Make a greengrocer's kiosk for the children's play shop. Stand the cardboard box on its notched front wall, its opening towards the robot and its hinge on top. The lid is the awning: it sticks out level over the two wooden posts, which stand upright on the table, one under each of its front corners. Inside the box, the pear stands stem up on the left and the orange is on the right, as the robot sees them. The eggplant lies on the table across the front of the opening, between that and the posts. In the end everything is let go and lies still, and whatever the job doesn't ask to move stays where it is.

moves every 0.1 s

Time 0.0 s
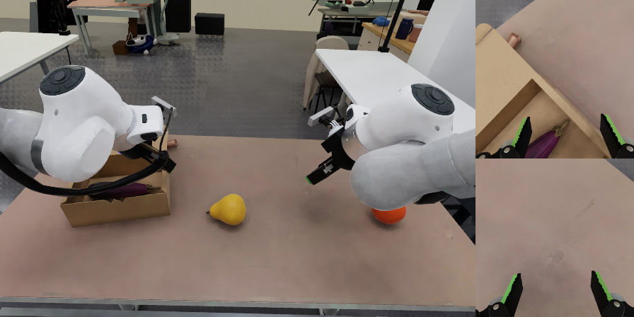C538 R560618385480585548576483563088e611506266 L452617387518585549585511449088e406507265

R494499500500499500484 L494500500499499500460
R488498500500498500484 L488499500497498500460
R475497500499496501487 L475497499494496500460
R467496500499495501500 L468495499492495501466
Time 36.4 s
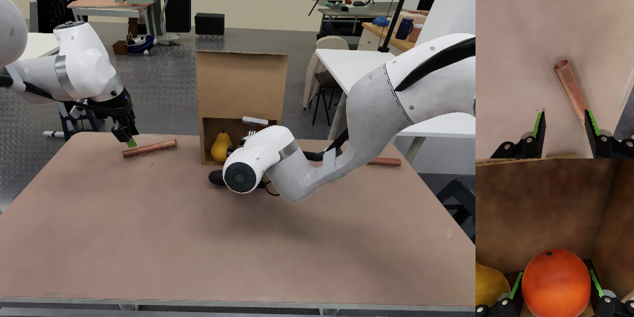C538 R518631429514543589599500484076e594534325 L422623423516598514485488598054e413515302

R500503505 L492503506494485494500
R500501504 L495502505496487496500
L496502503496489497500
L495503503496490497500
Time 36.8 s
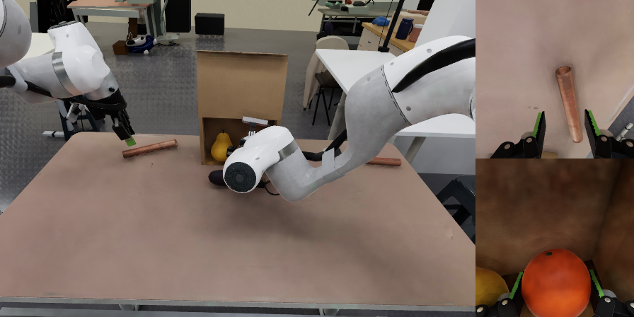C538 R518632430514543589599500484076e594535326 L420624425520597511467496594054e414517306

L495502504497489497500
L496502503498491497500
R500500501500500500514 L497501501499495498500
R500500500500500500509 L497501500499496499500
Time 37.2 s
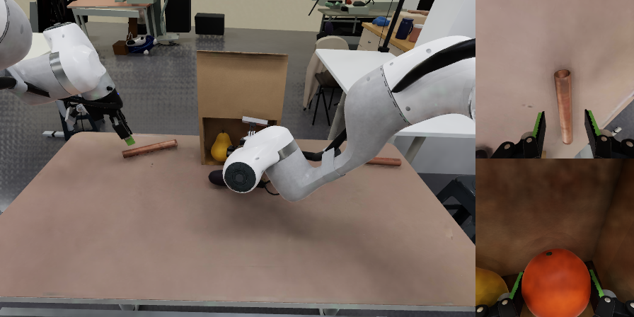C538 R518632430514543589599500484079e594535326 L418624427522597511457499590054e413518307

R500500500500500500509 L499501500499497500500
hold
hold
hold
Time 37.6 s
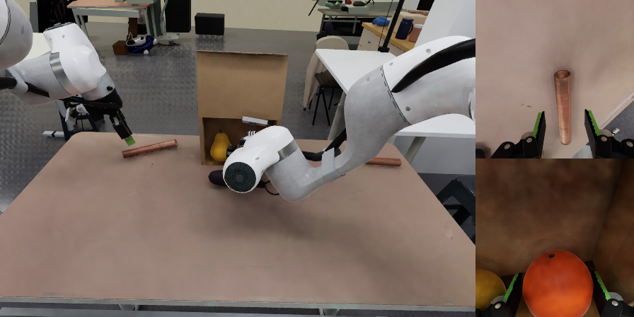C538 R518632430514543589599500484085e594535326 L418625427522597511455500589054e413518308

hold
R500498497 L501505500501500498500
R499496493 L501510501502500495500
R498489483 L503522502505500490500
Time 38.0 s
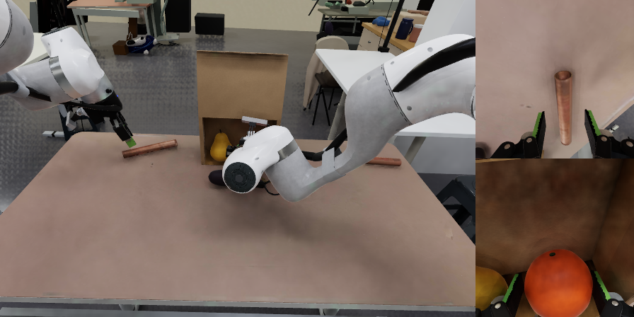C538 R517631428514543589599500484085e594533324 L419627427527595513455501589054e413518309

R497484475 L504529503507501486500
R498479471 L504526503507501487500
R498480470 L503517503506500490500
R499482473 L504509503505500493500
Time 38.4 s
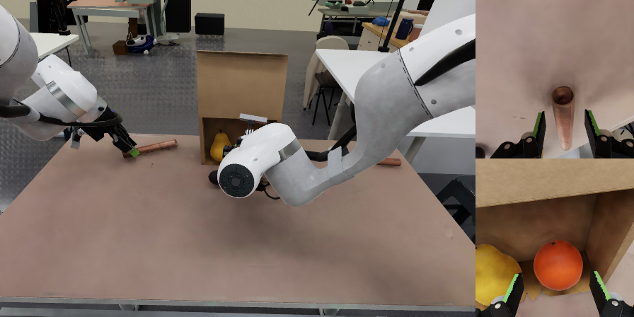C538 R515622417514542589599500485085e594525316 L420636428542588520455501590054e411521312

R505483473498499498469 L503508501503500496500
R511482473496498497469 L501507501
R512485477496498498473 L501502501501501499500
R520490482494497496482 L500500501501500499460
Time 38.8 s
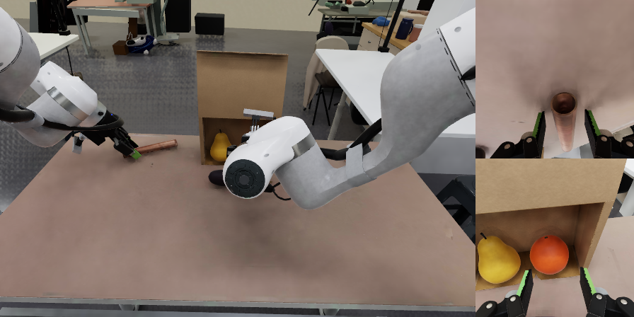C538 R519615407513546588599496487060e596517304 L420638428544587522456500590053e411521313

R528496485491495493491 L499501500500500499460
R530495489491495495500 L501500500500500499460
R529494491492494495500 L501500500500500500460
R531500492490494493500 L500500500500500500470
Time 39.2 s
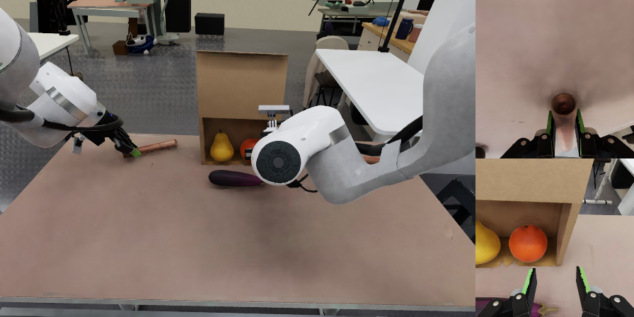C538 R531614403511556582599485497055e599511291 L420638428545587522456500590027e411521314

R535499495490494493500 L500500500500500500473
R534498497490493494500 L499500500500500500473
R534500497490493494500 L500500500500500500473
R534501500490494494500
